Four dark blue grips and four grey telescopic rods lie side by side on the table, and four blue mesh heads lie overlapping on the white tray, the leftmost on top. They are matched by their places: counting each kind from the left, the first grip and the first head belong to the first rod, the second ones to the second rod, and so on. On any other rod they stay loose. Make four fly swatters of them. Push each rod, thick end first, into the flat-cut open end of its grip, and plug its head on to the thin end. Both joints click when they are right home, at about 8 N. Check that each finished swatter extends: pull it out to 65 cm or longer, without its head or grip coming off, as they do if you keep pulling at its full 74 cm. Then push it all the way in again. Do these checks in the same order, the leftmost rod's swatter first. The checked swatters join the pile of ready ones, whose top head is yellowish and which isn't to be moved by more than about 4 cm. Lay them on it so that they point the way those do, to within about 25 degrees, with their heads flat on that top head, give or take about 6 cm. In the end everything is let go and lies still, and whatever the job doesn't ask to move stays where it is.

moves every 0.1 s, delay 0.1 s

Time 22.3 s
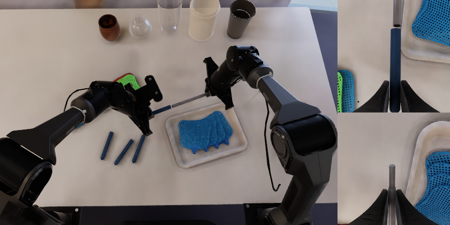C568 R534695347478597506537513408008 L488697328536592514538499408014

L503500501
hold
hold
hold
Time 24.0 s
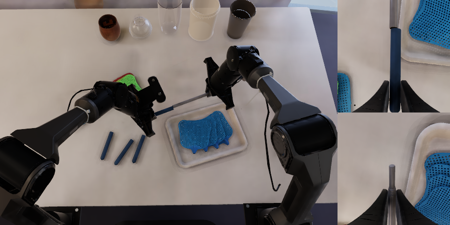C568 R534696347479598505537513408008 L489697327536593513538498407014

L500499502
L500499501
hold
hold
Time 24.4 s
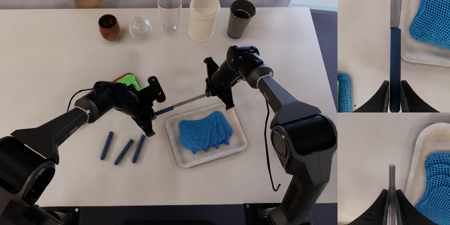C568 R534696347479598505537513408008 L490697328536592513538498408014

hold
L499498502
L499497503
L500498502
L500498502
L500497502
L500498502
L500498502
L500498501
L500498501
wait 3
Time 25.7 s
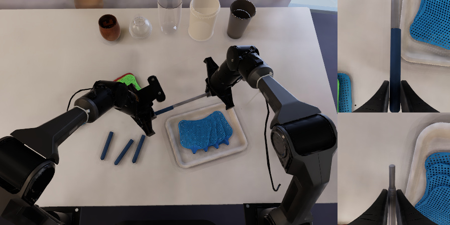C568 R534695347479598506537513408008 L489697328536592513538498408014

hold
L500499502
L499499503
L499499503
L499500502
hold
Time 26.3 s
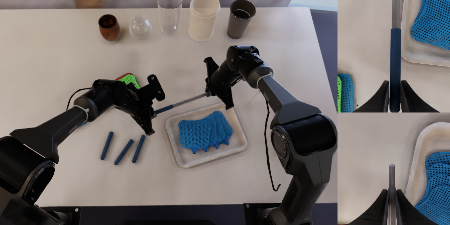C568 R534695347479598506536513408008 L489696329536592513538499407014

hold
L501501501
L502501502
L504501502
L506501502
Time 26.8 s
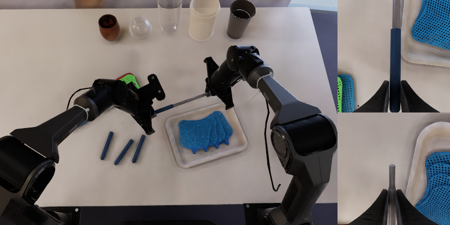C568 R534695347479598506536513408008 L490696329536592513538499407014

L507501502
L507501502
L506501501
L504501500
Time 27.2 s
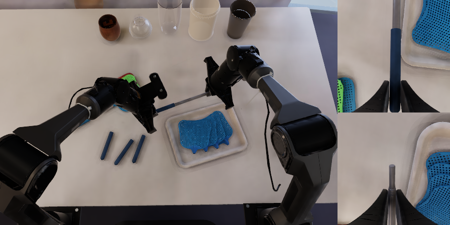C568 R534695347479597506536514408007 L491696330536592513538499407014

L503501500
L502501499
L502501499
L502501500
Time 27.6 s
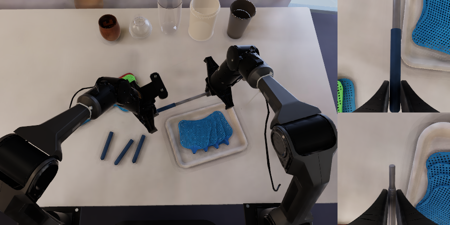C568 R534695347479597506536514408008 L491696330536592513538498408014

L501501500
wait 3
L502501501
L504501501
L511500504
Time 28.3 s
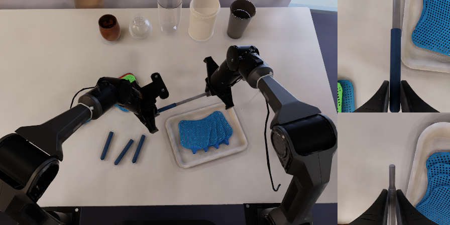C568 R534695347479598506537514408008 L492696330536592514538499408014

L517500507
L524500509
L527499510
L529499511
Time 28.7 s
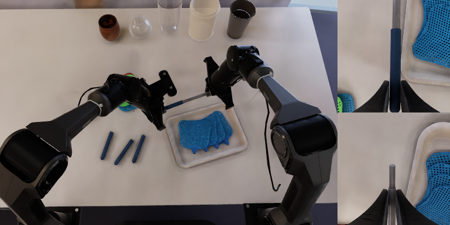C568 R534695347479598506536514408007 L499697333536592514538500407014

L530498511
L525498509
L519498507
L509498504
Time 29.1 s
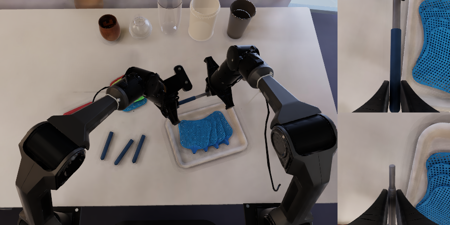C568 R534695347479598506536514408007 L509697337536592514538499407014

L503499502
hold
hold
hold
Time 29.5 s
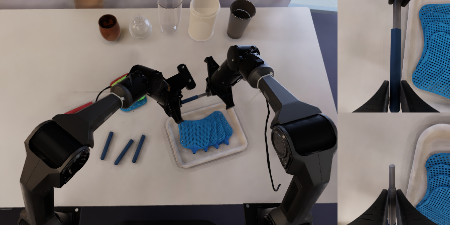C568 R534695348479598506536514408008 L509697337535593513538499408014

R499500500500500501522
R500500500500500501522
R499500500500500500516
hold
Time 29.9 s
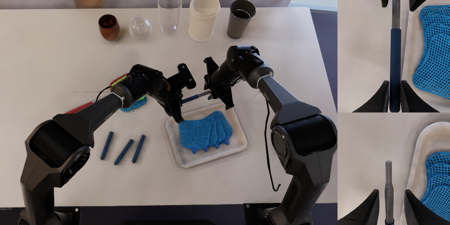C568 R534695347478597505537513408028 L510697338535592514538499408014

hold
R501500502
R502499502
R507496504 L495500498
R512493506 L492500496
R520488501501494499500 L482501492
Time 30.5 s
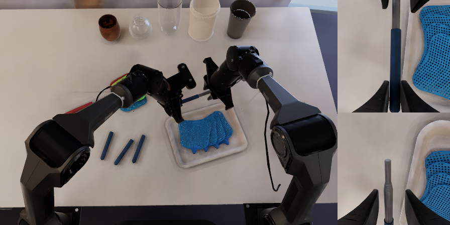C568 R534695347478597505536513408028 L509697337535593513538499408014

R526484496501488498500 L474499489
R510491474501474496500 L468498488
R493500455501465494500 L466497488
R480509441500459493500 L466498488
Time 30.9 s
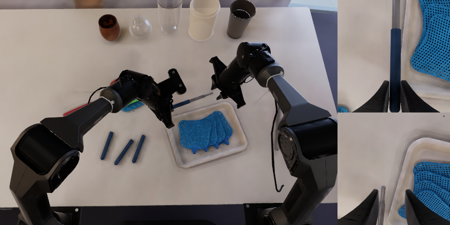C568 R539692341481598501555512417028 L500698333534593512538498408014

R474512437500457492500 L467498488
R474512438501456493500 L475498490
R474512441503457493500 L482498493
R475511444503458494500 L490497496
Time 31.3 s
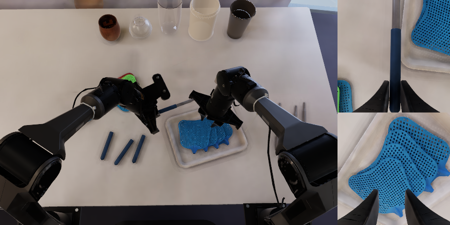C568 R530696317491599491588504453028 L491698329535593513538498407014

R475511446503459494500 L495497498
R481508459502468496500 L498497499
R486506472502477497500 L498498499
R493503488502488499500 L498498499
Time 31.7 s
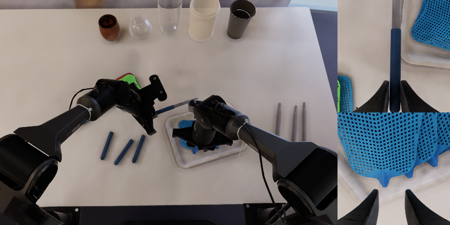C568 R523700301501599489599498490028 L490697329535593513538499407014

R497501497503494500500 L498498499
R499500502503497501500 L499498499
R499500503502498501500
R499500502
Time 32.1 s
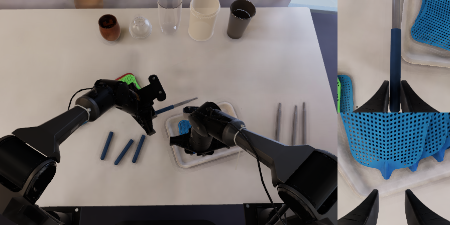C568 R523700300502599490600498494028 L490697329536592513538499408014

R499500502
R499500502
hold
hold
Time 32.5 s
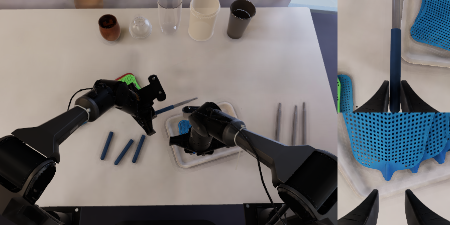C568 R523700300501600491600499495028 L490697328536592513538499408014

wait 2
R499503500499500500500
R498507501497501500500
R497515502494502501500
R495523502490503501500
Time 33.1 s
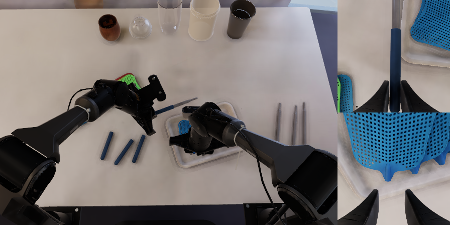C568 R523701300502599489600498496028 L490697328536592513538499408014

R495524503492503501500
R495521503495503501500
R496514503498502501500
R497510503
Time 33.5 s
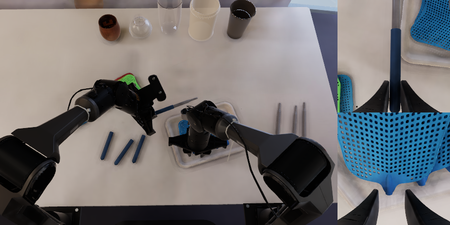C568 R522708301501599483600498495028 L490697328536592513538499408014

R499506501
R500504501
R500504500
R500504499
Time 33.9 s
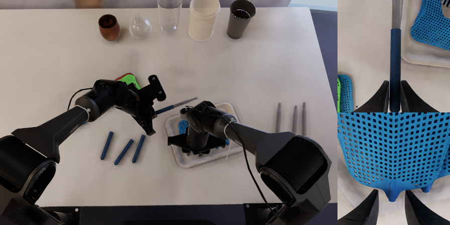C568 R521709301500599484600499495028 L490697328536592513538499408014

R500503499498502500471
R500503499498502500471
R500503499499502500485
R500502500499501500491
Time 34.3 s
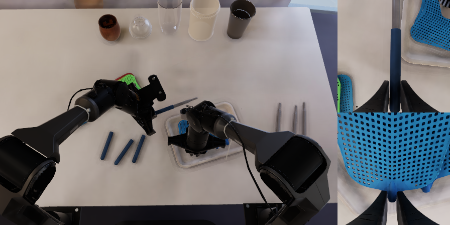C568 R521709301500599483600499494009 L490697328536592513538499408014

R500502500499501500492
R501501499499501500492
R501496500502500500492
R501490500504500499492
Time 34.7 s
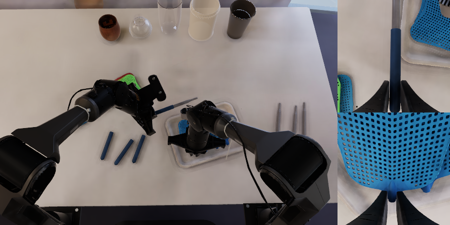C568 R521709301499599483600499493009 L490697328536592513538499408014

R511480511507510500492
R520470522510519501492
R533471537509531503492
R542476545506538504492
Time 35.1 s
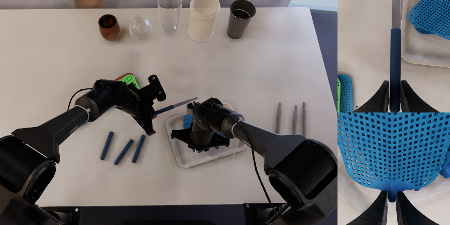C568 R526703307495599490597502476009 L490697328536592513538499408014

R545481549504542505492
R543481551504543506492
R529480556504543507492 L502500501
R518482561503543506492 L505500502
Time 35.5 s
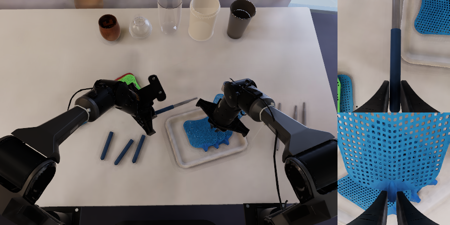C568 R540699324487599498574508434009 L490697328536592513538499408014

R497485560503537505492 L510500505
R481487556502532504492 L515499507
R476490541502522503492 L515501506
R478492527501515502492 L513503503
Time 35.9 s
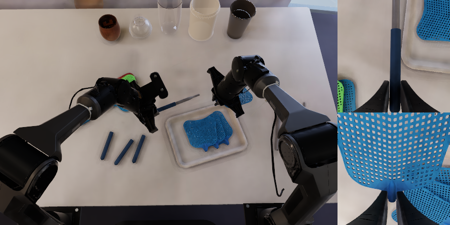C568 R537697344483598507542514410009 L493696331537592515539499408014

R487494511500507500492 L508504500
R493494504 L505504499
R498493500 L503504498
R499493499 L502504498
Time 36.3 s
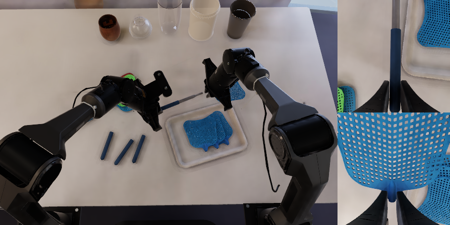C568 R534697347483598508536514408009 L494696332537592515539499408014

R499493499 L501503498
R499493499 L500502499
R499494500
R500495500
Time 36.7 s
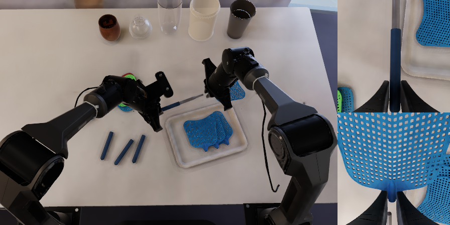C568 R534696347484598507537513408009 L495697331536592514538499408014

R500496500
R500497500
R500498500
hold
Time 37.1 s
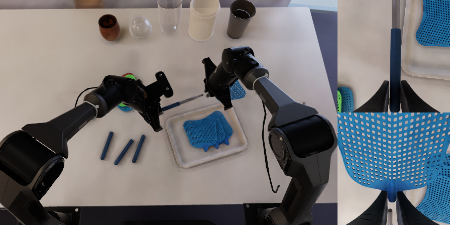C568 R534695347484598508538514408009 L495697331536592514538499408014

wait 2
L503499500
L506499500
L506499500
L506499500
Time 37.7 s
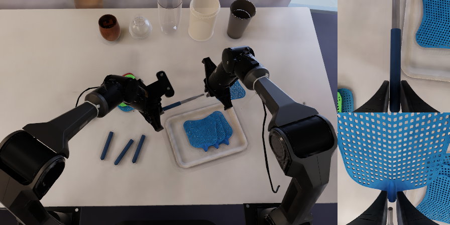C568 R534695347484598508538514408009 L496696331536592514538499408014

L506500501
L505500501
L503500500
hold
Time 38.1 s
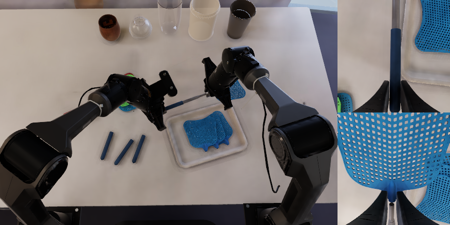C568 R534695347484598508538514408009 L497696332536592514538499408014

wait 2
L502500500
L503500500
L504499501
L505499502
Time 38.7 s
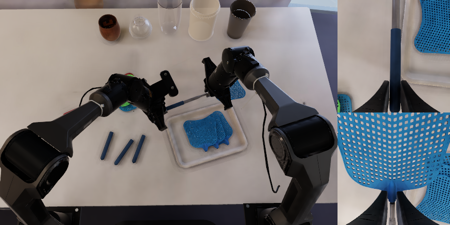C568 R534695347484598508538514408009 L498696332536592514538499408014

L506499502
L506500502
L505500502
L505500502
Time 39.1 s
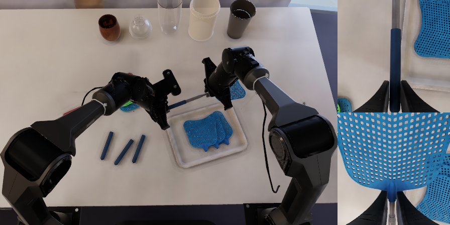C568 R534695347484598508538514408009 L500696333536592514538499408014

L503500502
L502500501
hold
hold
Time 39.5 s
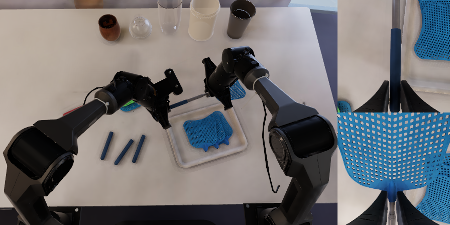C568 R534695347484598508538514408009 L501697333536593513538499408014

hold
R485499493498499504492 L513490508505499495490
R471498485495498507492 L526480516509497491490
R461497478493498510492 L536470522513496486490
R449496470491497512492 L545460528517495482490
R451496471491497511492 L543462527516495483490
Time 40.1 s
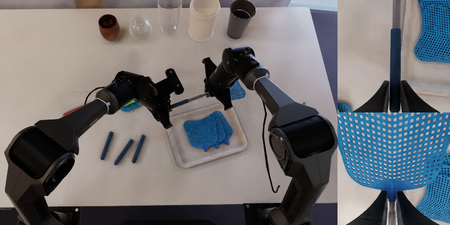C568 R533695347482598508537514408009 L502696334536592515539500408014

R455497473492496510492 L541463526515496484490
R458498473492496509492 L539463524514496484490
R457498473492495509492 L539463524514496484490
R456498473492495509492 L539463524514496484490
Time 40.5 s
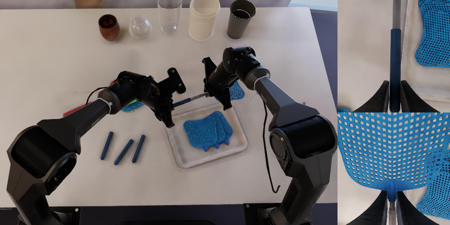C568 R533695347481598508536514408009 L503696334537592515539500408014

R455498472492495509492 L540463524514496484490
R455498472492495509492 L540463524514496484490
R454498472492495509492 L541463524514496484490
R469500481495496505492 L528475517509497490490
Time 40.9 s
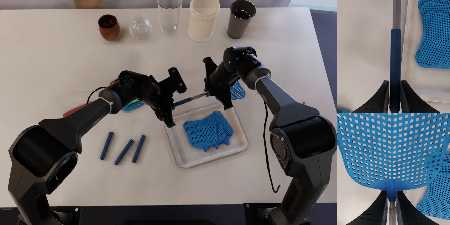C568 R534695347482598508535514407009 L504696335537592515538500408014

R484501490498497502492 L515487509505498495490
R494501496500498500492 L505495503501499499490
R504501502501498497492 L496502497498500502490
R502500502 L497501498
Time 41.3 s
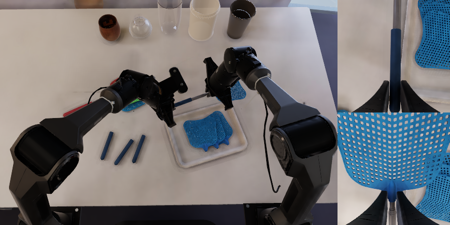C568 R534695347483598508536513408009 L504696334536592514538499408014

hold
R499500502
R498500502
R499500502
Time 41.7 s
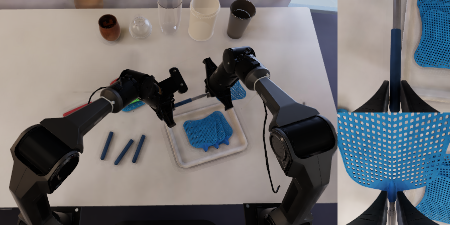C568 R534695347484598508537514408009 L504696334535592514538499408014

hold
hold
hold
hold
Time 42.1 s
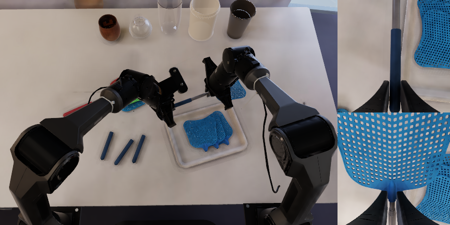C568 R534695347484598508537514408009 L504696334535593514538499408014

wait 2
R504500500 L496500499
R508500501500501500492 L492500497500501501490
R519500504500502500492 L480500491499502502490
R531500508500503500492 L470500486499503503490
R544500511501504500492 L459501483498503505490
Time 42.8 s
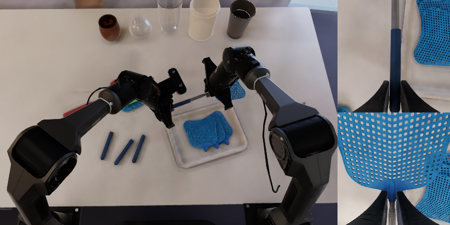C568 R535695347482598507537513408009 L501696333535593514537500407014

R552501512501505499492 L454502482497503506490
R555501511501505499492 L451503481497504506490
R555501509501505499492 L449504479496504507490
R556501507500505499492 L447506478495504507490
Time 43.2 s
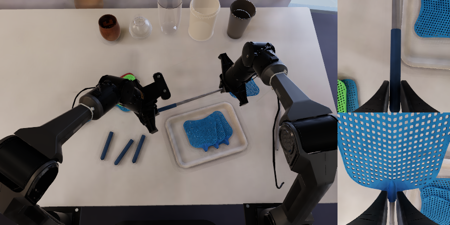C568 R549695351482598508534514407009 L488694329533593515534503406014

R556501506500505499492 L446507477494504508490
R556501506500504498492 L445509477493504508490
R556499506501504498492 L444509477493503508490
R556498506502504499492 L443509478493503508490
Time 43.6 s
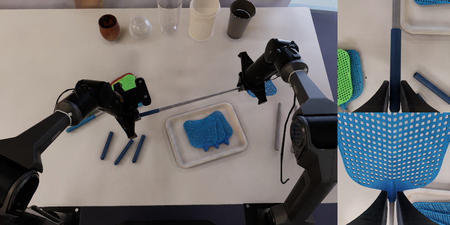C568 R563696352482598507530512405009 L474693324529595512530503405014

R557497506502505499492 L443509479493503509490
R555497505502505499492 L446508481494503509490
R552498504502505498492 L448507482494503508490
R542498503502504498492 L458507485495503507490
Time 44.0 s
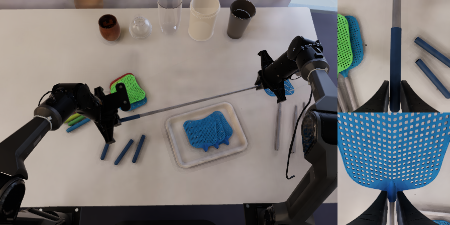C568 R578696354482598508526513404009 L460693321525597509527502404014

R533498502502503498492 L467507487495502506490
R523497502502502498492 L478506489495502505490
R517497503502502498492 L484506490496501504490
R514497503502502498492 L488505490496501503490
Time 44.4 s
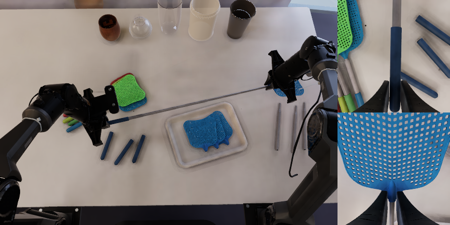C568 R582696353482598508525512404009 L455694320523597507526501403014

R514497503502502498492 L489505491496501503490
R514497503502502498492 L489505491496501503490
R514497503502502498492 L489505491496501503490
R511498502502501498492 L491505493497501503490
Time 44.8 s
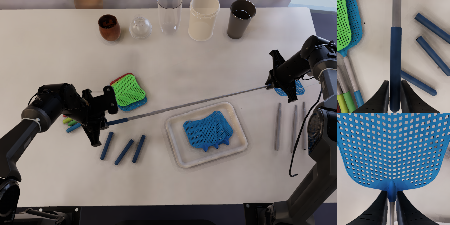C568 R584696354482598508524513404009 L453694319522597506526500403014

R508499502 L494503495498501502490
R504499502 L497502497
R502499502 L499501498
R501499502
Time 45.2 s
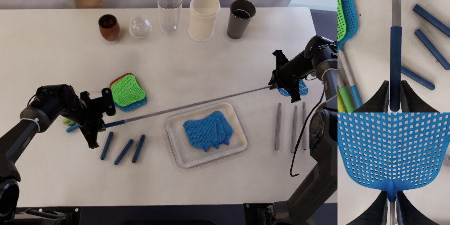C568 R585696354483598508524512404009 L452695317520598504526499403014

R501499502
R500499502
hold
hold
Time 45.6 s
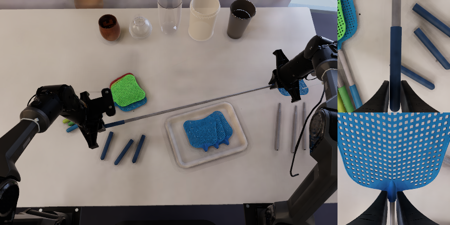C568 R586696354483598509524513404009 L452695317520598504526499403014

hold
hold
hold
hold
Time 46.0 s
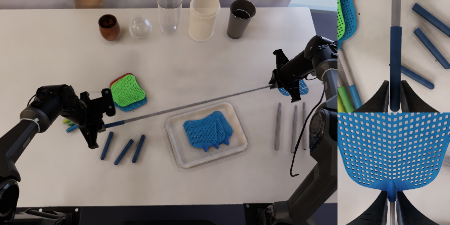C568 R586696354483598510525513404009 L452695317520598504526499403014

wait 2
R495500500 L506500501
R489500500 L511500502500499500490
R475500499500499500492 L524499506
R460501497499497501492 L537499509501497500490
R444502494497496503492 L551498514501497499490
R430503490496495505492 L562497517502496497490
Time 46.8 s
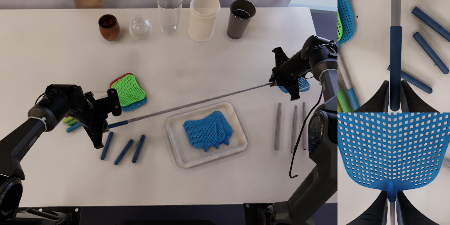C568 R583695356488598514526517405009 L457696318516599503528498404014

R425504487495495505492 L567496520503496496490
R425504485495495505492 L568496520503496495490
R427504483495495504492 L568495521503496495490
R428504481495495504492 L569495521503496495490
